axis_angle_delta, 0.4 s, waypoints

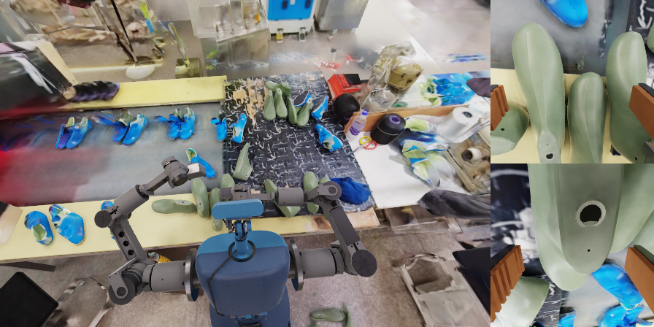R 373 46 109, 32 21 -92, -10 98 18, 58. L 453 208 188, 29 -13 -95, 9 -98 17, 68. Camera -81 -20 1138, 53 -2 -85, -8 -100 -3

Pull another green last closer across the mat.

right position: 1.1 0.4 -1.9; rotation: 0.76 0.44 0.48 0.4; gripper: 5.8
left position: 0.0 0.0 0.0
